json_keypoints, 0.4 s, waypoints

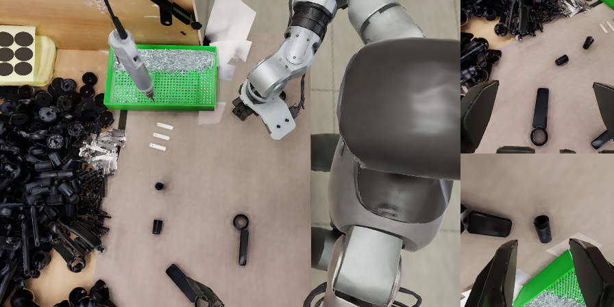R 208 -103 65, 13 -1 -99, 59 81 7, 40. L 219 278 175, 73 -33 -60, -38 -92 5, 82. Camera 167 162 756, 7 -23 -97, -95 -30 0
{"right": {"points": [193.2, -102.7, 183.8, 190.7, -127.7, 62.7, 225.9, -79.2, 66.8]}, "left": {"points": [131.7, 317.0, 246.9, 199.9, 230.5, 177.2, 238.5, 324.5, 172.5]}}

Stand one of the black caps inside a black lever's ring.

{"right": {"points": [186.6, -87.7, 176.0, 201.0, -126.5, 59.5, 222.8, -71.6, 58.9]}}
